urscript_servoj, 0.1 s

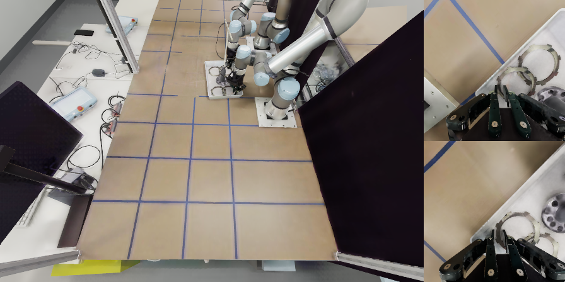R joints 118 -80 135 -146 -90 -113, 293 -70 15, 0 -1 -100, 64 77 0, 23. L joints -95 -81 -150 -39 90 -56, 267 215 35, 0 0 -100, 78 -63 0, 18. Camera 454 1085 914, -2 -47 -88, -100 -1 3
servoj([2.0544, -1.3896, 2.3595, -2.5445, -1.5765, -1.9648]) # right
rq_move(189) # right
servoj([-1.6538, -1.4073, -2.6253, -0.6733, 1.5750, -0.9757]) # left
rq_move(203) # left

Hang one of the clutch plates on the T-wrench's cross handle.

servoj([2.0575, -1.3892, 2.3578, -2.5439, -1.5766, -1.9639]) # right
rq_move(255) # right
